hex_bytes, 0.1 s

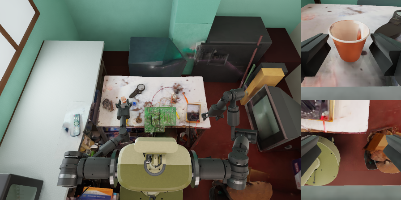R 453 1240 538, 0 100 0, 100 0 -1, 78. L -210 1348 754, -9 35 93, 100 -1 9, 54. Camera 1375, 1 87 49, 100 -1 0

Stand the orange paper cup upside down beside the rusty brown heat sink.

8008008008008008000007F67FB8088008008004D9
